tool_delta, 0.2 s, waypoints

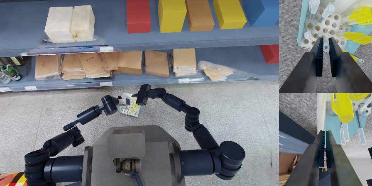R -76 1285 523, -69 70 20, -28 0 -96, 3. L -147 1272 442, 26 95 20, 97 -26 -1, 8. Camera 1445, -2 92 39, 100 2 0

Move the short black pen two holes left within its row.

R500500500500500500497 L505504496507499526492
